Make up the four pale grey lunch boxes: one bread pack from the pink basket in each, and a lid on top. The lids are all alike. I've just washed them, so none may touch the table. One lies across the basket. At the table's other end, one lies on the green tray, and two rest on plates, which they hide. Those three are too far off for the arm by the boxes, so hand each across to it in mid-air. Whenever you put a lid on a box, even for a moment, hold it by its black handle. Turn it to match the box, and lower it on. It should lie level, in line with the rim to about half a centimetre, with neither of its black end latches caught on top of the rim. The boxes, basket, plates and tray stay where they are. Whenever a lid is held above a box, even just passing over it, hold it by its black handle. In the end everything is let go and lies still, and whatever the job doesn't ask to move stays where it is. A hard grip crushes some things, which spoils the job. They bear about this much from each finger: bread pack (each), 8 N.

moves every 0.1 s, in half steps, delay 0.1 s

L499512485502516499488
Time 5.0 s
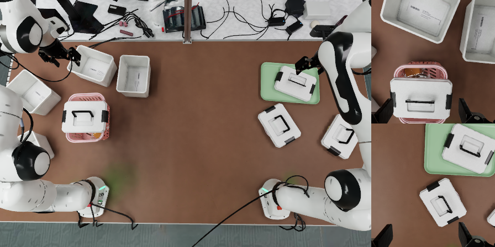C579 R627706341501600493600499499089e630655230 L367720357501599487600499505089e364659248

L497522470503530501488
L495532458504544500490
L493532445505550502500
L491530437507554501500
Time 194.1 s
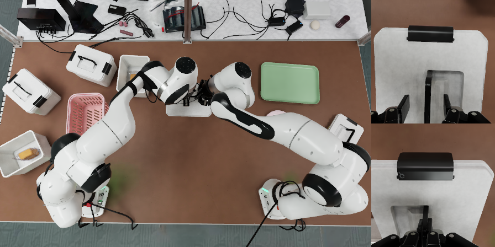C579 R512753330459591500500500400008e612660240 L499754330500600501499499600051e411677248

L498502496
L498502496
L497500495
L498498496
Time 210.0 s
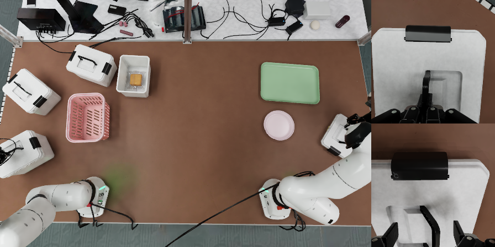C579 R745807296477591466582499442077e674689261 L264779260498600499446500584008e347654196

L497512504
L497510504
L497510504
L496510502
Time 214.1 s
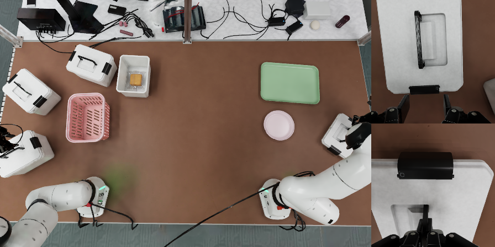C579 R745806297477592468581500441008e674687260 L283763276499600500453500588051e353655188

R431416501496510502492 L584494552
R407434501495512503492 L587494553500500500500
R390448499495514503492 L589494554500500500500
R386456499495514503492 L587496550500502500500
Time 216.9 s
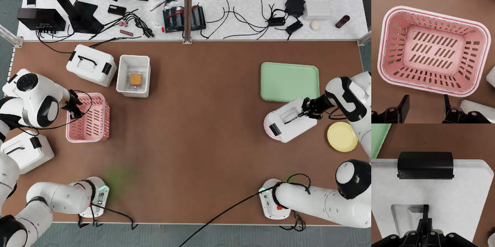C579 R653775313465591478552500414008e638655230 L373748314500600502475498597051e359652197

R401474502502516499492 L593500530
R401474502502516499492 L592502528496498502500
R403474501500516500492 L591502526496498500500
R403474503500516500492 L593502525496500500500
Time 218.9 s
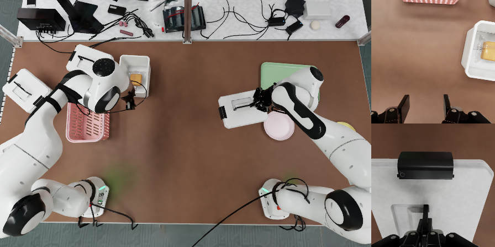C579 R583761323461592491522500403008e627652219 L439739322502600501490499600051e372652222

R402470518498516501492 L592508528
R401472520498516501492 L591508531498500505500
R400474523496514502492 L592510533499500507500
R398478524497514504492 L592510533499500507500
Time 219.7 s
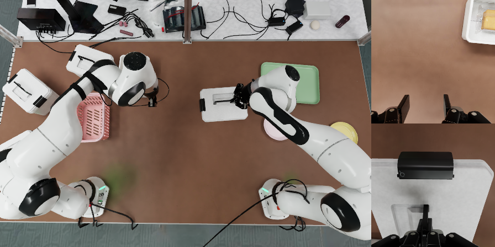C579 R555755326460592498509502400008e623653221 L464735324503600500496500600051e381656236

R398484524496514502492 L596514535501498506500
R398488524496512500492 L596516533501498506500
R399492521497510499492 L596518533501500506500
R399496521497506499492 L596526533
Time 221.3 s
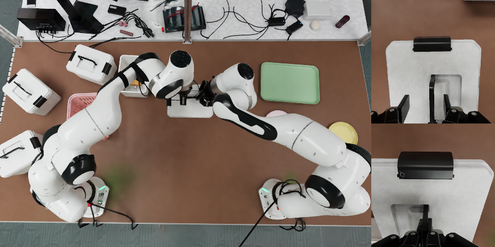C579 R513753329459591500502500400008e614659239 L497745328502600497502503600051e401674256

R490500507 L515554517506494504500
R492500506 L514554515506494504500
R491502504 L514554515507494505500
R495502503 L512550514507494505500
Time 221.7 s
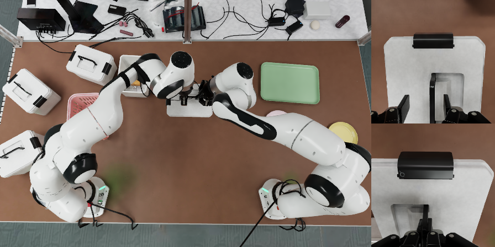C579 R512753330459591500501501400008e613659239 L498748328502600497502503600051e402675256

L511544513507494505500
L509538513509494505500
R504500500 L507536514508494503500
R504500498 L507536514508494503500
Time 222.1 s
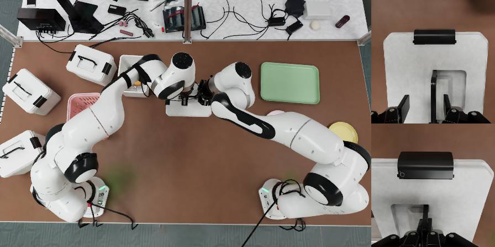C579 R511753331459591500501500400008e613660240 L498749329502600497502503600051e403676257

R503498496 L506536513507494505500
R503498496 L504532509504494504500
R503498496 L505522506
R503500496 L504510504
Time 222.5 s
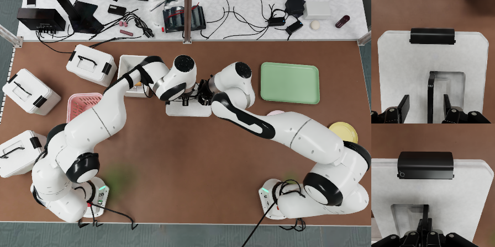C579 R512753331459591500501500400008e613660240 L499753330500600499500501600051e403677257

R504500498 L500500504
L499494503
L498494501
L500494500
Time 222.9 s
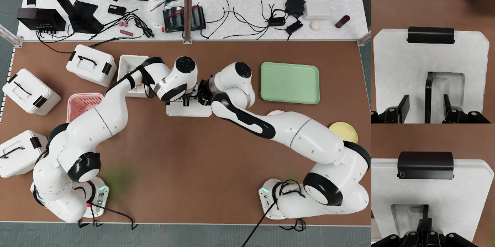C579 R512753330459591499501500400008e613660240 L499754330500600500499500600051e404677257

L500494500
L500494500
L499494498
L499496498
hold
L496500497
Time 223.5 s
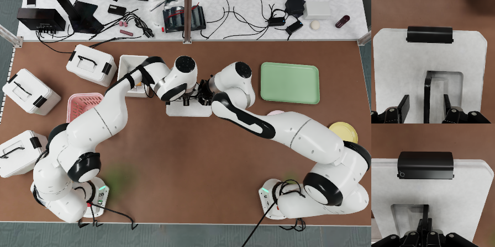C579 R512753330459591499501500400008e613660240 L499754331500600500499500600051e404677257

L496500497
L496500497
L496500497
L496500497
L496500497
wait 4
L499498498500502500460
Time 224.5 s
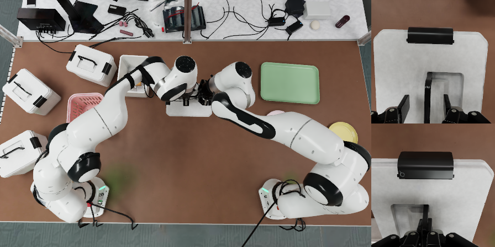C579 R512753330459591500501500400008e613660240 L499754330500600500499500600051e404677257

L499498498500502500460
L499498498500502500460
L499500498500502500462
L500500500500502500471
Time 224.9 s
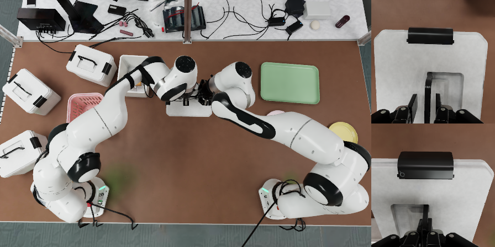C579 R512753330459591500501500400008e613660240 L499753330500600500499500600024e404677257

L500500500500502500481
L501502497500502500490
L501502497500502500493
L501502497500502500493
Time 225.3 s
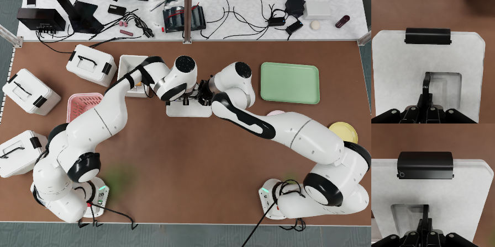C579 R512753330459591499501500400008e613660240 L499753330500600500499500600008e404677257

L501502497500500500493
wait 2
R501500502500502500540
R501500502500502500540
R501500502500502500540
R497500499500500500540
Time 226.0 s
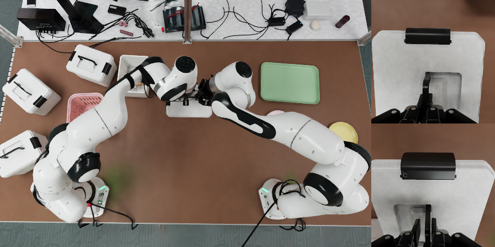C579 R512753331459591499501500400024e613660240 L499754330500600500499500600008e404677257

R504480496500500500540 L500496504
R513460496500500500540 L500496504
R522438496500500500540 L482496504
R532426493497500499530 L462496505
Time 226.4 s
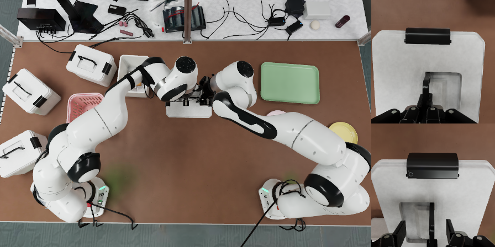C579 R513750331459591501500501400064e614659239 L499754330499600499499501600008e404677257

R533418490497498499520 L436500510502502499493
R533416490496498500511 L416502515
R530416489 L407506524501520497493
R529418490495498503500 L405508529498534496493
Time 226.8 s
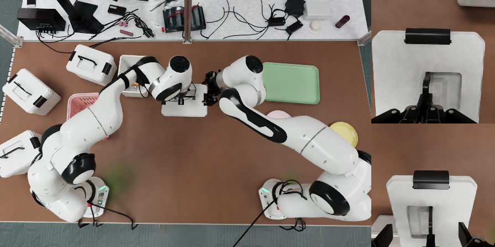C579 R519739331461592502500502400089e616657233 L491754332498600500501500600008e400674256

R527420491495498503500 L410512535498544496493
R525420492495498503500 L418516541498548496493
R525420492495496503500 L424518544500550496493
R526420494496496504500 L428518544500550496493
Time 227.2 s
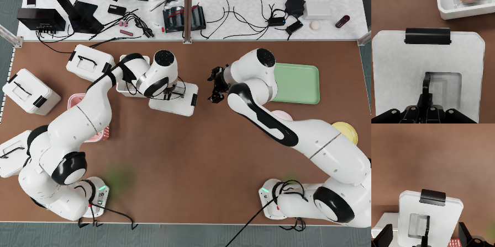C579 R525727331461592502499502400089e618655229 L477756338498600500522500598008e393670255

R515442495496496504500 L431516545499550494493
R506466495496496504500 L432514547497550495493
R496486493495496503500 L432514547497552495493
R492496493495494503500 L433514549499552494493
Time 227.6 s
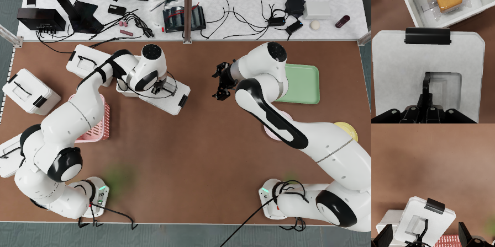C579 R528719331461592503499503400089e620654226 L465758346498600500546501589008e389669257

R490498494495494503500 L435514550499552494493
R490498494495496503500 L435514550499552494493
R490496498495496503500 L435514550499552494493
R492498502 L436516552499552494493
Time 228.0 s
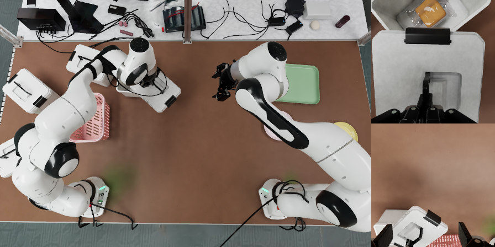C579 R528719330460592501500501400089e620654226 L453760353498600500568501573008e385669259

R494500505 L438518555500550496493
R496502506 L441520556500550496493
R497502504 L443524560500550496493
L442528562502548495493
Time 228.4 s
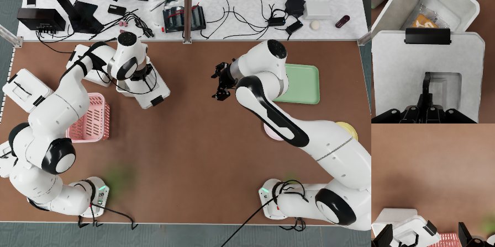C579 R527719330460591499501500400089e619654227 L441762360498600500584502554008e382669261

L439532566502548495493
L440534568500548496493
L461526553500536496493
L469526551500534496493
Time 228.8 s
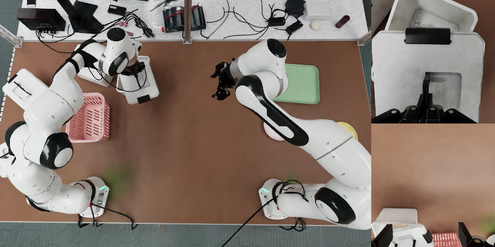C579 R527719331459591499501500400089e619655228 L430765367499600499595501532008e378670263

L478524551503534496493
L478524551503532496493
L486520545503524496493
L487520542500522496493
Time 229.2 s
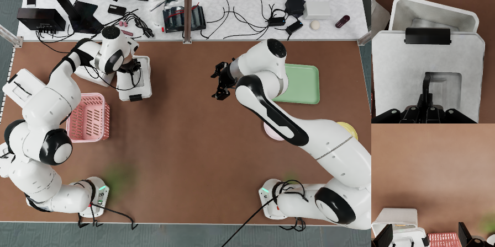C579 R527719331459591499501500400089e619655228 L424768371499600499599501517008e376672265

L491518540500520496493
L493518539501518497493
L494518537501516497493
L495518534503516496493
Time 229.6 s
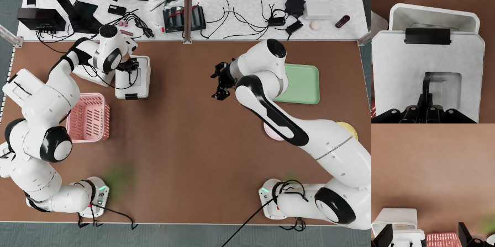C579 R527719331459591499501500400089e619655228 L422770373499600499600501508008e375673267

L495516534502516495493
L495516534502514495493
L495514531500512496493
L501512529501508497493
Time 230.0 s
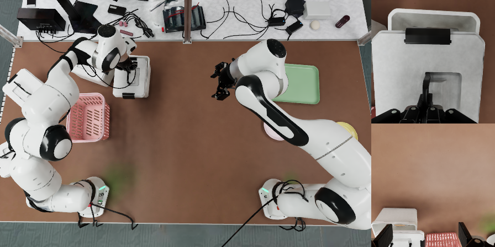C579 R527719331459591499501500400089e619655228 L419771375500600499600500500008e374674268

L506510526
L508508525
L509508522
L507508523
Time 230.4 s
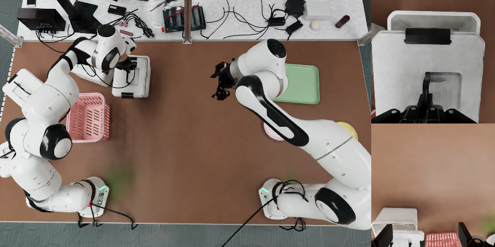C579 R527718331459591499501500400089e619655228 L419772375499600500600501498008e374674269

L505508520
L503506514
L502504508
hold
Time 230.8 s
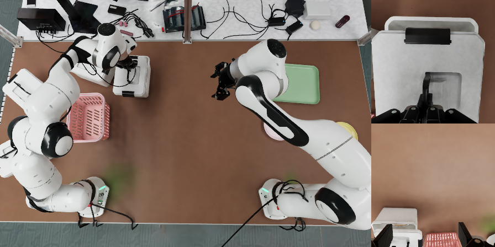C579 R527718331459591499501500400089e619655228 L420773378501600500600499497008e374677271

hold
L500496496
L499496494
L497498495
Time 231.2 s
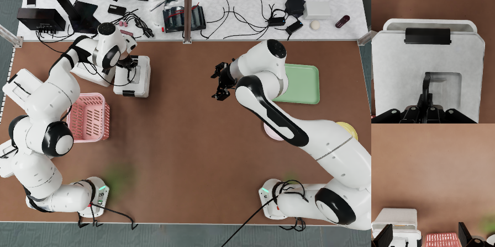C579 R527719330460591499501500400089e619655227 L420773379501600500600499497008e374677271

L496498493
L496498493
L497498495
L497498495
L497498495
L498498496
L498496496
L498496496
L498498496
L498498496
hold
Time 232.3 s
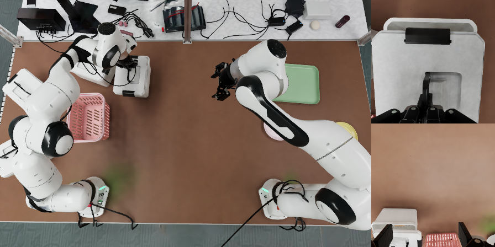C579 R527719330460591499501500400089e619655227 L420773378501600500600499497008e374677271

hold
hold
hold
hold
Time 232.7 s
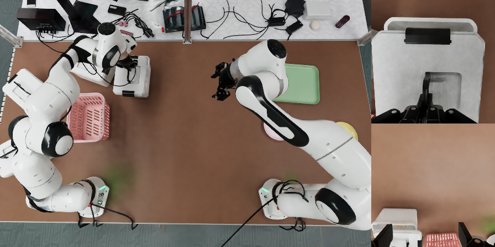C579 R527719330460591499501500400089e619655227 L420772378501600500600499497008e374677271

L501506515
L502510530
L505512542
L508516552501500497493
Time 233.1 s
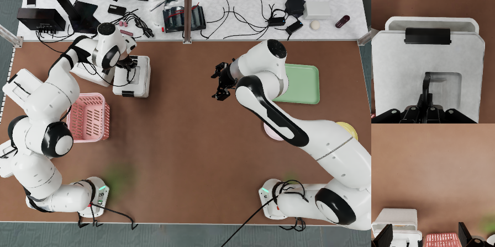C579 R527719330460591499501500400089e619655227 L419773378500600500600500497008e374677271

L512518547
L512522543
L513524540
L512526534
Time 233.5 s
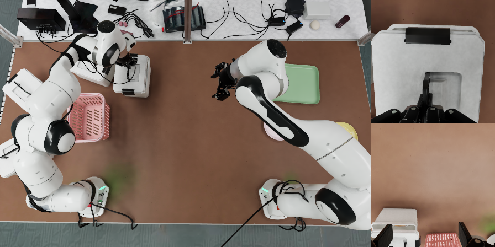C579 R527719330460591499501500400089e619655227 L419774382501600500600499498008e374679273

L512528530
L511524526
L510524524
L509524522
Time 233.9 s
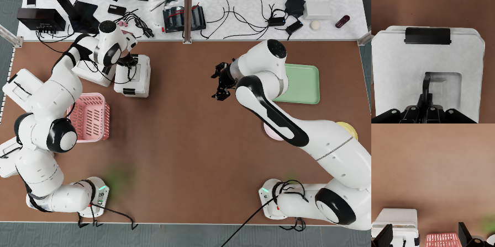C579 R527719330460591499501500400089e619655227 L420776383501600500600499498008e375681275

L508526521
L508530521
L508526521
L509522522
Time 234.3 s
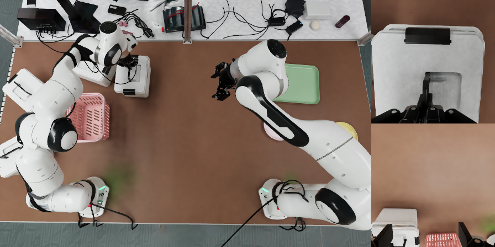C579 R527719330460591499501500400089e619655227 L419778382501600499600499498008e375682275

L509518522
L510514524
L510514524
L510514524
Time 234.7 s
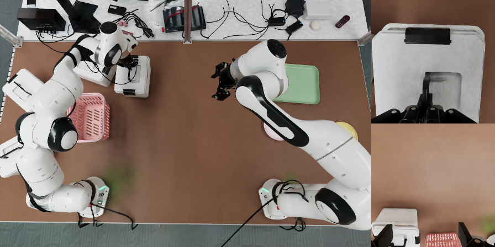C579 R527719330460591499501500400089e619655227 L419778382501600499600499498008e375683276

L511514522
L508512516
L505510511
L503506505
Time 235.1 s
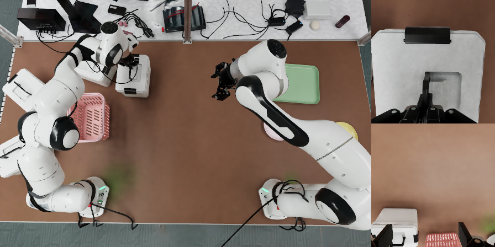C579 R527719330460591499501500400089e619655227 L420780385501600500600499497008e376684277

L500498504
L500496500
L499496498
L498496496
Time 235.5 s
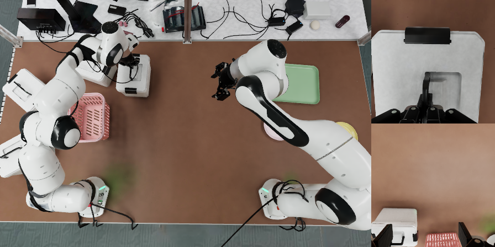C579 R527719330460591499501500400089e619655227 L421781386502600500600498497008e376685278

L498496496
L498496496
L498496496
L498496496
L498496496
L498498496
L498498496
L498498496
L498498496
L498498496
L498498496
L498496496500502500540
L498496496500502500540
L498498496500502500540
L498500496498500501540
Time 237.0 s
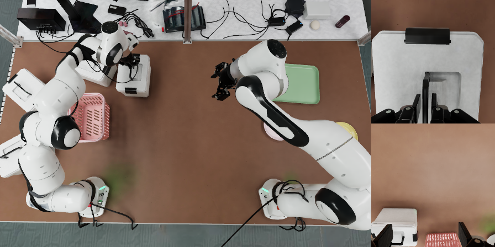C579 R527719330460591499501500400089e619655227 L421780386502600501600498497023e376685278

L497482495498500501540
L498460496498500501540
L499436498500500500540
L502420499500500500535
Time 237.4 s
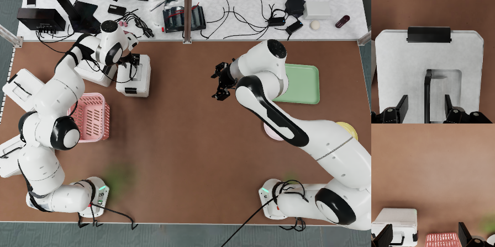C579 R527719330460591499501500400089e619655227 L420777385501600500600499497059e376684277

L504416500499500498526
L506416499499500498517
L509420500498500496508
L512424501
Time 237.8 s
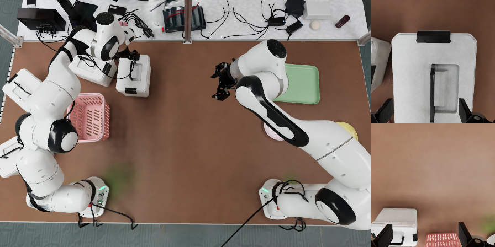C579 R527719330460591499501500400089e619655227 L419764385499600501600501497089e376681274

L512424501499500494500
L514426502499500494500
L514450502496500493500
L514472502496500493500
